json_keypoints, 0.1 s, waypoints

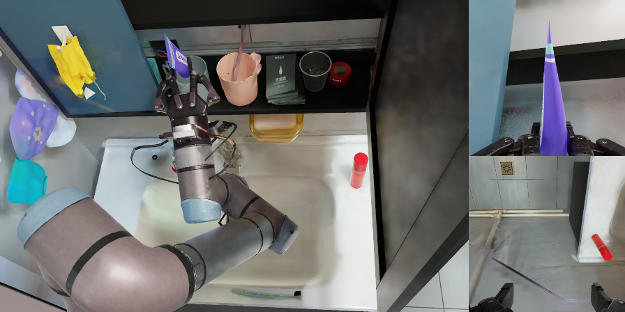R 371 -367 427, 50 0 -87, 2 100 1, 88. L 601 242 465, 90 16 40, 18 -98 -2, 30. Camera -1 -8 1181, 47 15 -87, 7 -99 -13
{"right": {"points": [311.0, -366.6, 531.3, 369.5, -420.8, 426.7, 371.6, -313.3, 427.4]}, "left": {"points": [492.8, 222.6, 417.1, 605.9, 217.0, 464.4, 596.7, 266.6, 465.3]}}

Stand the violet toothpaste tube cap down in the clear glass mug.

{"left": {"points": [496.4, 218.9, 406.9, 607.9, 230.5, 451.1, 603.9, 250.4, 451.3]}}
